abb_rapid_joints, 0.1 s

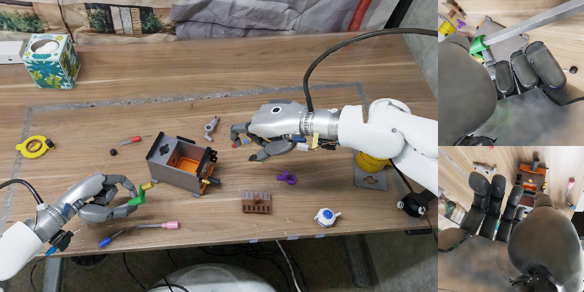R joints -50 -60 -11 -115 -22 32 35, 447 -98 203, -26 62 -74, 79 58 21, 30, tips -72 143 235, -73 184 233, -92 134 186, -105 129 162, -107 127 139. L joints 82 52 5 -106 -3 -21 -10, 381 157 109, -7 -75 -66, 99 3 -13, 16, tips -68 148 217, -67 175 218, -36 153 135, -15 153 131, 1 157 123. Camera 23 -17 876, 55 -3 -84, -5 -100 0
T_ROB_R: MoveAbsJ [-50.5,-60.3,-11.1,-115.0,-21.8,32.4,34.6], vmax, fine, tool0;
T_ROB_R: g_MoveTo 30.0;
T_ROB_R: Set_thumb [-72.4,142.9,235.2];
T_ROB_R: Set_index [-73.4,183.6,232.5];
T_ROB_R: Set_middle [-91.8,134.0,185.8];
T_ROB_R: Set_ring [-105.1,129.3,162.5];
T_ROB_R: Set_little [-107.3,127.3,138.9];
T_ROB_L: MoveAbsJ [81.9,51.5,5.2,-106.1,-3.4,-20.6,-10.1], vmax, fine, tool0;
T_ROB_L: g_MoveTo 16.1;
T_ROB_L: Set_thumb [-68.3,147.6,217.3];
T_ROB_L: Set_index [-67.5,175.2,217.7];
T_ROB_L: Set_middle [-35.6,153.1,135.0];
T_ROB_L: Set_ring [-15.1,153.5,130.7];
T_ROB_L: Set_little [1.2,157.3,123.1];

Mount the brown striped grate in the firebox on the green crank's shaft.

T_ROB_R: MoveAbsJ [-52.4,-58.4,-11.0,-113.9,-20.9,34.0,30.9], vmax, fine, tool0;
T_ROB_R: g_MoveTo 32.7;
T_ROB_R: Set_thumb [-72.5,143.2,235.1];
T_ROB_R: Set_index [-73.5,183.1,232.3];
T_ROB_L: MoveAbsJ [78.3,48.2,9.2,-105.4,-5.0,-22.1,-10.9], vmax, fine, tool0;
T_ROB_L: g_MoveTo 0.0;
T_ROB_L: Set_middle [-35.6,153.1,134.9];
